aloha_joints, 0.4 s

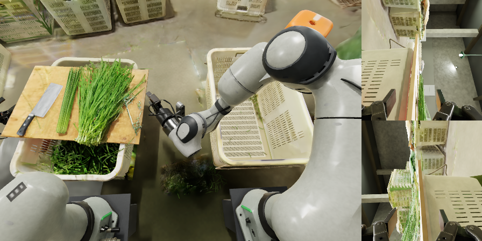R joints -7 68 37 -125 162 101 -125, 506 120 1, 82 56 -10, -8 -6 -100, 67. L joints 60 90 17 -46 -93 70 47, 492 773 10, 76 -65 1, 0 1 100, 66. Camera 69 0 711, 40 -4 -92, -4 -100 2
[1.050, 1.565, 0.290, -0.804, -1.627, 1.217, 0.814, 0.75, -0.123, 1.185, 0.648, -2.190, 2.820, 1.763, -2.178, 0.76]

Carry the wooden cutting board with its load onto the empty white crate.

[0.957, 1.466, 0.308, -1.026, -1.599, 1.213, 0.935, 0.58, -0.086, 1.377, 0.681, -2.000, 2.719, 1.730, -2.238, 0.58]
